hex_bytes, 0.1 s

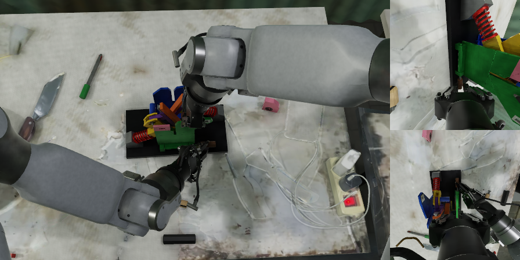R -27 845 333, -26 97 0, 5 1 -100, 5. L 30 967 325, 47 60 65, -5 -71 70, 13. Camera 996, 0 94 35, 100 0 0

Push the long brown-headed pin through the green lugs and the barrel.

800800800800800800FFF8158007F4800800800FFF
